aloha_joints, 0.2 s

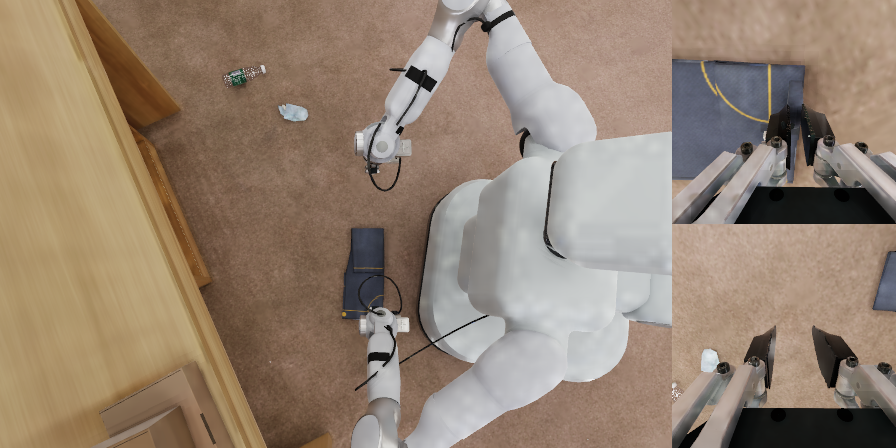R joints 35 35 -93 117 -34 32 -66, 337 -247 278, 3 -14 -99, -21 97 -14, 31. L joints -2 -43 100 -101 44 1 40, 215 225 35, 0 1 -100, -15 99 1, 12. Camera 363 163 1441, 3 -17 -98, -98 -19 0
[-0.038, -0.742, 1.740, -1.756, 0.762, 0.009, 0.696, 0.12, 0.607, 0.618, -1.618, 2.047, -0.593, 0.558, -1.146, 0.32]

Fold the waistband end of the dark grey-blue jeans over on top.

[-0.120, -0.698, 1.721, -1.905, 0.731, 0.018, 0.794, 0.00, 0.607, 0.618, -1.618, 2.047, -0.593, 0.558, -1.146, 0.33]
